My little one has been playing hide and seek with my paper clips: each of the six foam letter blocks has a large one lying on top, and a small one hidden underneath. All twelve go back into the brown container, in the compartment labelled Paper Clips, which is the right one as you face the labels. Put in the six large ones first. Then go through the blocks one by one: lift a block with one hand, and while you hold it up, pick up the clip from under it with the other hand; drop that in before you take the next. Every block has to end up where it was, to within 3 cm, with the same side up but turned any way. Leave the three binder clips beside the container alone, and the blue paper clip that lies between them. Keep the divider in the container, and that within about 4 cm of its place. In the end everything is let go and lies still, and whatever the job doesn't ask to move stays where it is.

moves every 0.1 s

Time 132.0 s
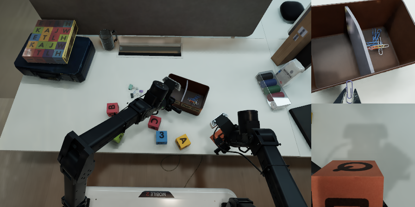C565 R565698300481595527582500558043 L517693345552569550576488436006

L533479511503499497496
L532481510502499497496
L532483510
L532484510
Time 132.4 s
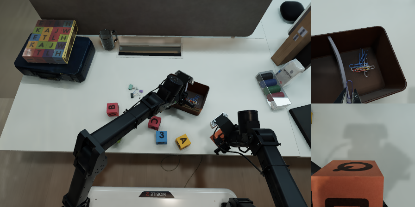C565 R565698300481595527582500558043 L530686349554566552576488436006

L532491510
L532498509499500500496
L528512508
L524522507498500501496
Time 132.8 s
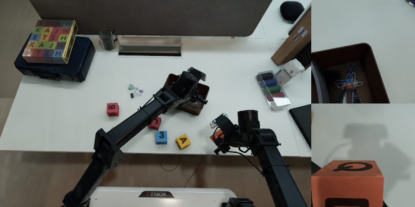C565 R565698300481595527582500558043 L542685352554567551576487436006

L518525506
L512523504499499500496
L508516503
L507504504
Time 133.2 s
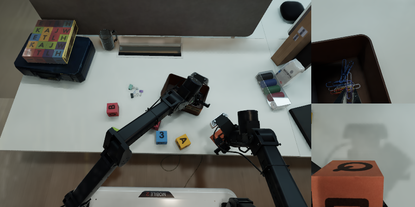C565 R565698300481595527582500558043 L546697353552570549577488437006

L507502504502500498496
L506505504
L506506504
L506504504
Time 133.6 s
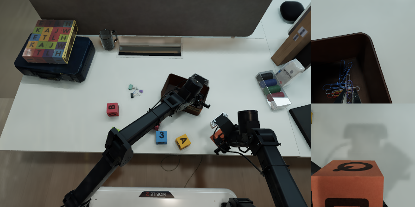C565 R565698300481595527582500558043 L548700354552570549577488437006

L506503503
L505503503
L505503503501500498496
L505503503
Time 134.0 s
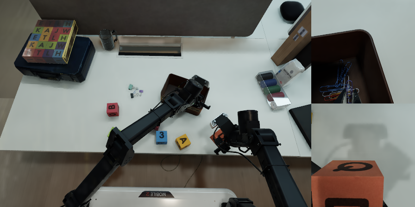C565 R565698300481595527582500558043 L548703354552570549577488437006

L504500503
L503496502
L503494502
L503495502
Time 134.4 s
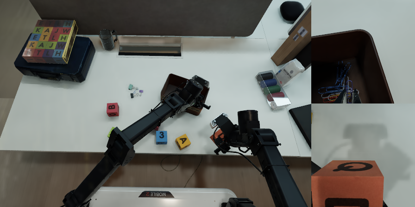C565 R565698300481595527582500558043 L549703354552570549577487437006

L502497502
L502498501
L502499501
L501499500
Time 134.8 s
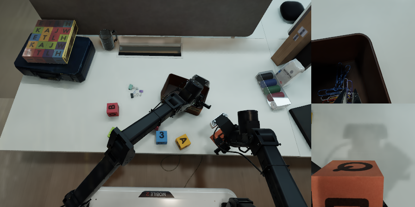C565 R565698300481595527582500558043 L549702354553569550577487437006

hold
hold
hold
hold
L500499500500500500514
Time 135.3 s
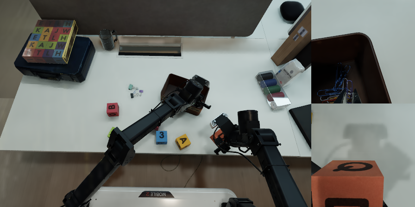C565 R565698300481595527582500558043 L549703354553569550577487437006

L500498500500500500514
L497490500500499500510
L495483499
L488473499498498500500
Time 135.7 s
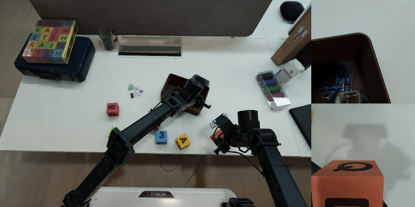C565 R565698300481595527582500558043 L549701354552570549577487438018

L483464500498497499500
L473466499497496498511
L467474499496495498511
L464485499496495499506
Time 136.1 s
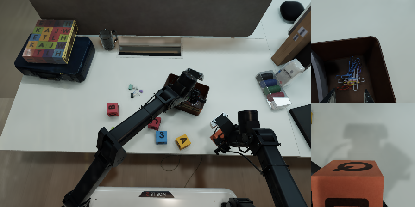C565 R565698300481595527582500558043 L539690353551571549580483442028

L463492499497495499500
L462498498496495499500
L462499499497495499500
R492499503 L462500499497496499500
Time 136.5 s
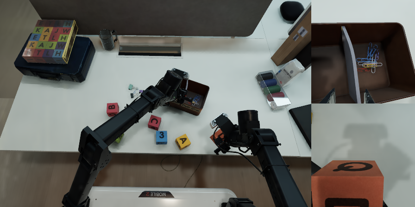C565 R565698300481595526582500558043 L524690352548574548583480448028

R484498505 L462500498497496500500
R474496509 L462501498496496500500
R469495512 L462501498496495501500
R467495514 L462503498496495501500
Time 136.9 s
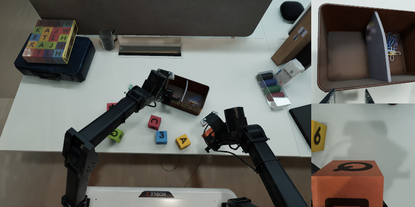C565 R555697302480595525580501559043 L510691351544577547586478454028

R467494514 L462503497496495501500
R467494514 L462504497495495501500
R466494513 L462504497495495502500
R466495513 L461505496495495503500
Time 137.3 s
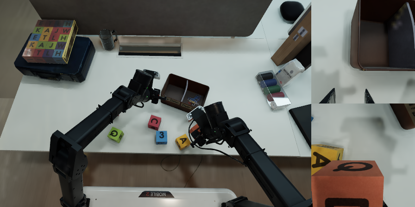C565 R542696307481595525581501559043 L495692351539580546590477462028

R466494513 L460505495495496503500
R467494514 L460505495495496503500
R467494513 L460506494494496504500
R467495513 L460506494494495504500
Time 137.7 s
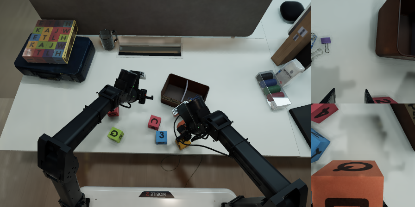C565 R530695311481595525581500559043 L483693350535583544592478469028

R466495512 L461506493494495504500
R466495511 L460506494494496504500
R467494511 L460506494494496505500
R467494511 L460507493494496505500
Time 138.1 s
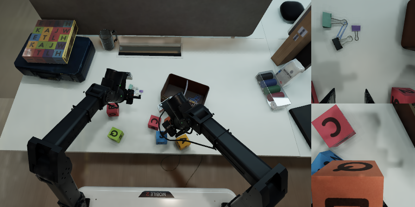C565 R515693315481595525581501559043 L466694348527588540596481478028

R467495511 L460507493494495505500
R467495511 L460506493494495505500
R467495511 L460506493494495506500
R467494511 L459506493494495506500
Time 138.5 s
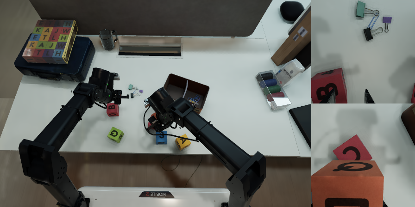C565 R503692319481595525581501559043 L454696347521591537597484485028

R468494510 L459507492494495506500
R468495510 L459507492494495507500
R468495510 L459506492494495507500
R468498510 L463505493495495507500
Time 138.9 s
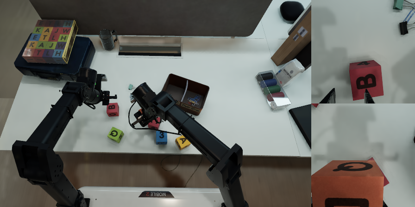C565 R488691324481595526581501559043 L438698346511594532599491494028

R468501509 L466505494495495506500
R472510508 L472504495496496505500
R476518507 L477504495496497504500
R484526505 L481504495496498504500
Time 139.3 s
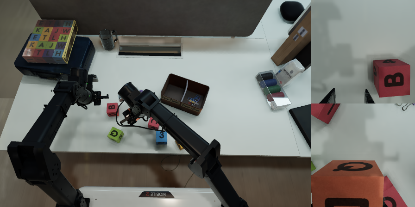C565 R477697327482595524581500559043 L428698345505595530600495499028

R490530505 L484504496496498503500
R494529505 L487504496497499503500
R495524505503501501500 L489504497497499503500
R497518504503501501500 L491504497497499502500
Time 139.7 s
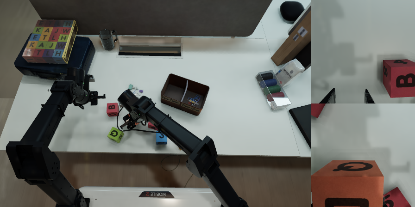C565 R476710326484596523581500559043 L425698345502596529600498501028

R496505505504501502500 L494504497497500502500
R497502504504501502500 L495504496
R498501504504501502500 L495503497
R498502504503501501500 L495503497
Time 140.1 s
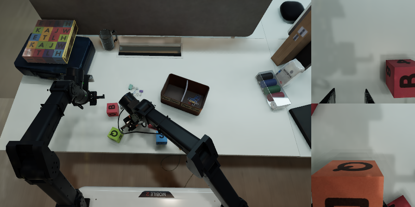C565 R476714326483596524581500558043 L424698344501596529600498501028

R498501504503501501500 L495503497
R498501504503501501500 L496503497498499501500
R499503503 L496504497
R499502504 L495504497497499501500
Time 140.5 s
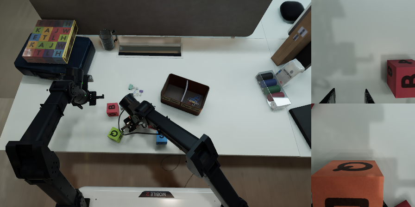C565 R476717327483595524581500558043 L423698344501596528600498501028

R499502504 L495503497497499501500
R499499503 L496503496
R500498503 L497503497
R500496503 L497503497
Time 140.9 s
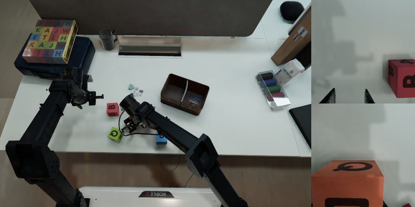C565 R476718327482595524581500558043 L423699344501596528600499502028

R499495503 L497503497
R499495503 L497503497
R499495503 L498502498
R499495503 L499501499
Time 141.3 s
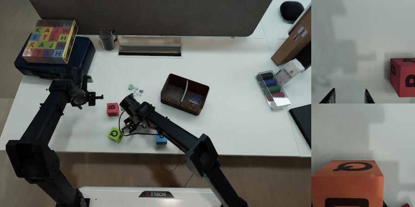C565 R476718327483595525581499558043 L422699344500596526600499502028

R499496502
R499496501
R499497501
hold
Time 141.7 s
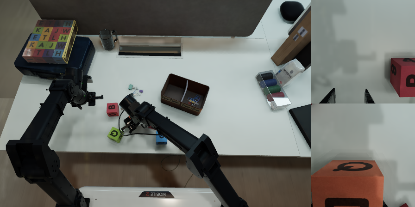C565 R476717327483595526582499558043 L422699344500597526600499502028

hold
hold
hold
R500500500500500500532
R500499500500500500532
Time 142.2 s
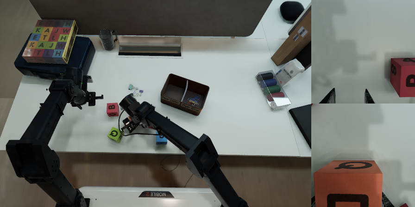C565 R476717327483595526582499558062 L422699344500597526600499502028

R500491500500499501521
R500483500500497501500
R498473496502491504500
R496467493503485507500
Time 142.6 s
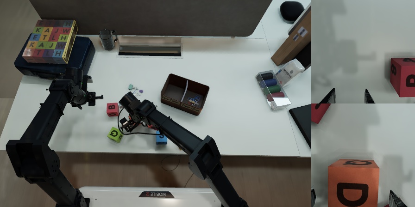C565 R475709327478593528578500562074 L422699344500597526600499502028

R488470487504482509500
R481477481505482510500
R475490474506482509500
R471497470507481509500
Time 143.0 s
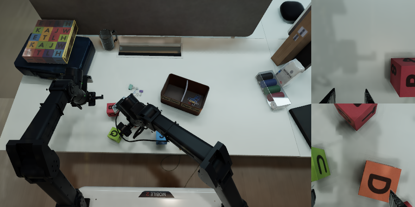C565 R469701320462588528563503577074 L422699344500597526600499502028

R479500481505487507500
R482501486505490506500
R484502486505491506500
R483503484505490506500
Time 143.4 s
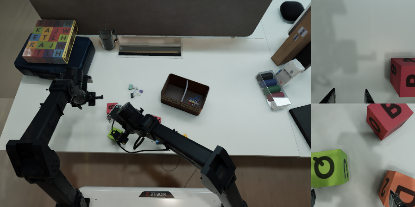C565 R464702315454584528555502584074 L422699344500597526600499502028

R486502487503492505500
R490504492502494504500
R493507494502496503500
R493508493502496502500
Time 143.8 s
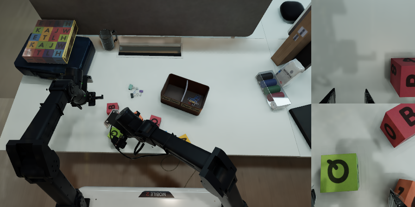C565 R460704311448581528548501588074 L422699344500597526600499502028

R492507492501496502500
R493505494501497502500
R494506495501497502500
R495507494501497502500
